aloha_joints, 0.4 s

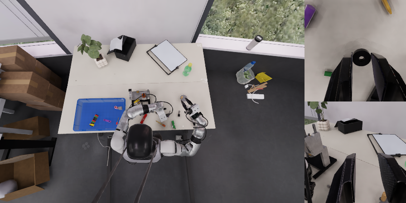R joints 0 -50 -42 -15 48 33 52, 292 -255 224, 83 55 -7, 55 -83 5, 27. L joints -99 1 -90 35 -8 5 -75, 248 -100 46, -1 -1 -100, -41 91 -1, 22. Camera 19 -43 1053, 30 0 -95, 3 -100 1
[-1.730, 0.016, -1.575, 0.604, -0.145, 0.090, -1.311, 0.26, 0.002, -0.864, -0.740, -0.264, 0.845, 0.573, 0.913, 0.32]

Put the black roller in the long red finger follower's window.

[-1.688, 0.336, -1.381, 0.132, -0.368, 0.390, -1.268, 0.12, -0.298, -1.065, -0.478, -0.184, 0.683, 0.295, 1.174, 0.27]
